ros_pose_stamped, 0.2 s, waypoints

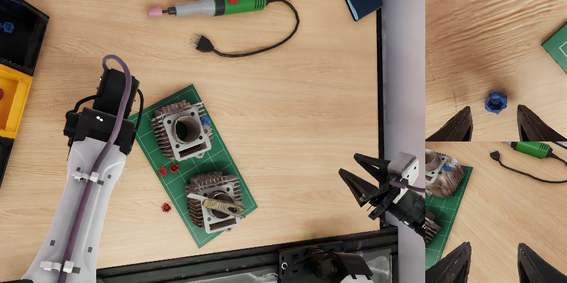R 255 -253 220, 60 48 -64, 63 -78 1, 41. L 319 202 24, -1 0 -100, -30 -95 0, 37. Camera 306 207 714, 0 -33 -94, -2 -94 33
right_pose: {position: {x: 0.2547, y: -0.2529, z: 0.2200}, orientation: {x: -0.852, y: -0.306, z: -0.402, w: 0.137}}
right_gripper: {position: 0.0413}
left_pose: {position: {x: 0.3195, y: 0.2017, z: 0.0239}, orientation: {x: 0.988, y: -0.154, z: -0.003, w: 0.001}}
left_gripper: {position: 0.0372}

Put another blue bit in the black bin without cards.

right_pose: {position: {x: 0.2547, y: -0.2528, z: 0.2199}, orientation: {x: -0.853, y: -0.306, z: -0.401, w: 0.137}}
right_gripper: {position: 0.0422}
left_pose: {position: {x: 0.3215, y: 0.2017, z: 0.0148}, orientation: {x: 0.988, y: -0.154, z: 0.000, w: 0.001}}
left_gripper: {position: 0.0345}
